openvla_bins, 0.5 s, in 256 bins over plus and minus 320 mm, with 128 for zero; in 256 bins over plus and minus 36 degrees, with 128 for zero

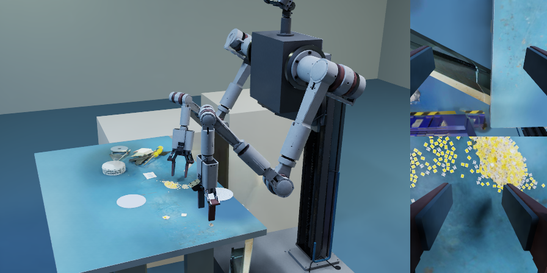R -109 159 2028, -11 98 14, -98 -13 16, 47. L 4 247 1529, -2 94 34, -37 -32 87, 78. Camera 883, 0 -94 -34

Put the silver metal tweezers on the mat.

139 110 178 165 164 117 156 128 128 128 128 128 128 255
